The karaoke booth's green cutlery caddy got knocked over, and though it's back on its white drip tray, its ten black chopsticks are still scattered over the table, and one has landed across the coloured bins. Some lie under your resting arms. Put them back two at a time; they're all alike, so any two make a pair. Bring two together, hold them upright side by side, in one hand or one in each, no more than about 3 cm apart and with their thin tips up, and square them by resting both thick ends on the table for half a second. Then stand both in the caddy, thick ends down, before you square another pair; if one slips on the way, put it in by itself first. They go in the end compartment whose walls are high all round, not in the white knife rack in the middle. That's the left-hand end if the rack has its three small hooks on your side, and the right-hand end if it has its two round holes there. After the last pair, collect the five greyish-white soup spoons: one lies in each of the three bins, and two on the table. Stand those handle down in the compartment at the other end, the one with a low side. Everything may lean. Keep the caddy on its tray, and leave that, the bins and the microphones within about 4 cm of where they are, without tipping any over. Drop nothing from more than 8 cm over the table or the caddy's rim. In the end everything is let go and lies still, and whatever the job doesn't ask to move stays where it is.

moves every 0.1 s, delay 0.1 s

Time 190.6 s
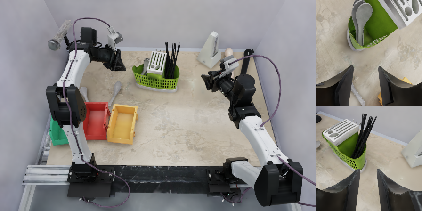C562 R553673382451510587587502549030 L459695407569563536563473427041

L466516488486485520500
L467521488485484520500
L468523488484484520500
L470528488483484520500
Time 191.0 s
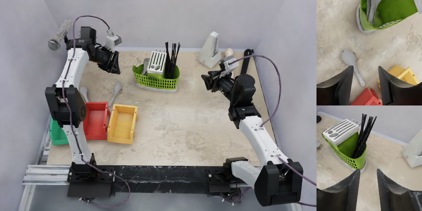C562 R553673382451510587587502549030 L451698404552578535575478438041

L472533487482484520500
L474537487481483519500
L478537486481484519500
L483535486482484519500
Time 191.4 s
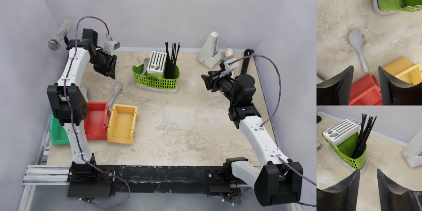C562 R553673382451510587587502549030 L444707401534590527586482452041

L486534486483485519500
L490534485484485519500
L492535486484486519500
L495538487486487518500
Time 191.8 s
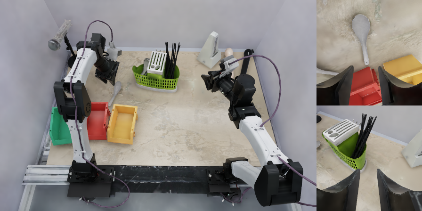C562 R553673382451510587587502549030 L443716397517597516593490464041

L497540489487488516500
L496530492490491513500
L496529493493493510500
L495527494495495508500
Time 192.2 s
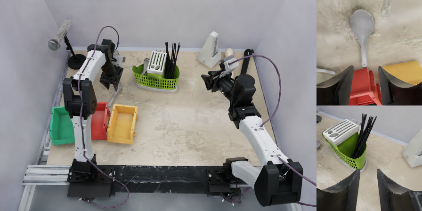C562 R553673382451510587587502549030 L444725395506600507596496471041

L495526495496496506500
L497527496496497505500
L498527498497497505500
L498522498497498505500
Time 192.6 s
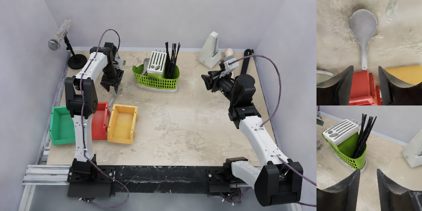C562 R553673382451510587587502549030 L444729394504600505596497473041

L497521496497498504500
L497519496497499504500
L496520495497499504500
L496521494497499504500
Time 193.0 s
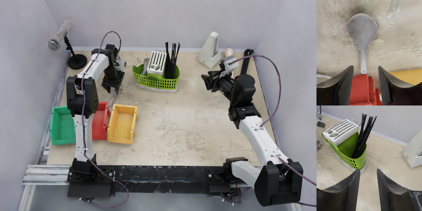C562 R553673382451510587587502549030 L444731394504600505596498473041

L496522493496499504500
L496519494497499504500
L496516496497499504500
L496514496498499504500
